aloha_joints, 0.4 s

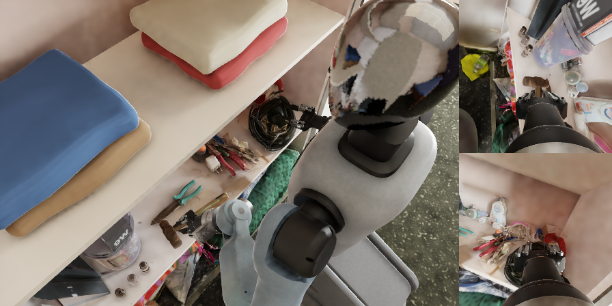R joints -88 7 -14 123 25 23 60, 351 -317 170, 97 8 -25, 16 -92 35, 42. L joints 72 -56 2 -123 -83 -41 -71, 363 240 46, 60 26 -75, 80 -18 57, 24. Camera -46 445 1124, 37 -42 -83, -75 -66 0
[1.257, -0.975, 0.039, -2.154, -1.448, -0.719, -1.234, 0.23, -1.543, 0.121, -0.244, 2.155, 0.430, 0.409, 1.050, 0.40]

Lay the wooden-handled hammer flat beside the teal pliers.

[1.337, -1.075, -0.060, -2.089, -1.454, -0.657, -1.115, 0.00, -1.543, 0.121, -0.244, 2.155, 0.430, 0.409, 1.050, 0.40]
